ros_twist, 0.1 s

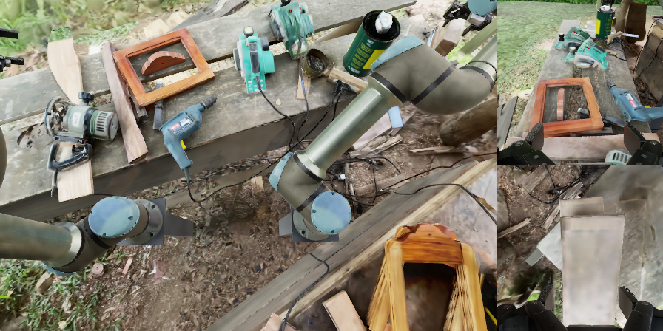R 695 -867 129, 12 -7 -99, 47 88 0, 74. L 441 537 360, 29 -73 -62, -93 -37 0, 88. Camera -73 -66 1007, 26 -1 -96, -2 -100 1

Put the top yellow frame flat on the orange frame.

right_twist: {linear: {x: 0.000, y: 0.000, z: 0.000}, angular: {x: 0.00, y: 0.00, z: 0.00}}
right_gripper: {position: 0.073}
left_twist: {linear: {x: 0.000, y: 0.000, z: 0.000}, angular: {x: 0.00, y: 0.00, z: 0.00}}
left_gripper: {position: 0.088}
